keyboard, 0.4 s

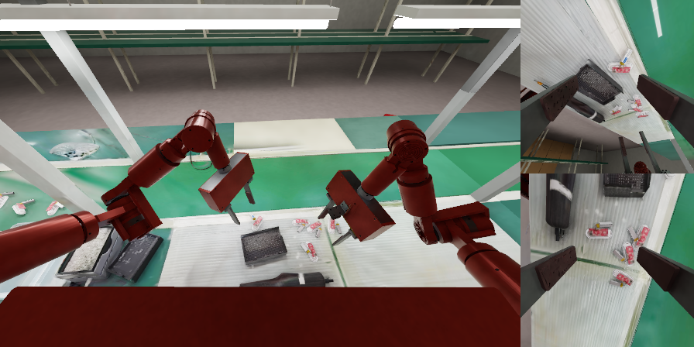R 212 503 238, -22 97 -6, -26 0 97, 80. L -47 497 295, 25 96 -15, 51 0 86, 79. Base. Head 0 48. Camera 612, 1 74 68, 100 -1 0

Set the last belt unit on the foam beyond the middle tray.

R> x1 L> a13 r23 s4
